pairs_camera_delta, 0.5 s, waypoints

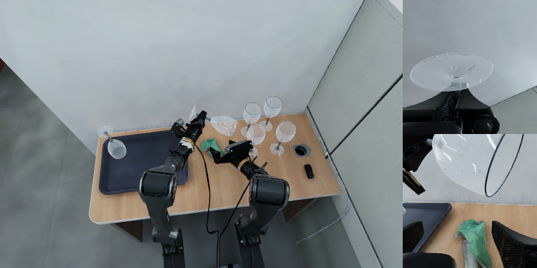R 89 53 1050, -54 -49 69, 84 -27 47, 99. L 6 -83 1005, 43 -83 36, 27 -27 -93, 7. Camera 1047, -3 -54 -84

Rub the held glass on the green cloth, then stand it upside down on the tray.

R: position x=+4 y=+13 z=+52 rotation rx=+2.6 ry=+9.8 rz=-15.7 grip=+1 | L: position x=-7 y=+2 z=+20 rotation rx=+22.5 ry=-29.9 rz=+37.1 grip=-7
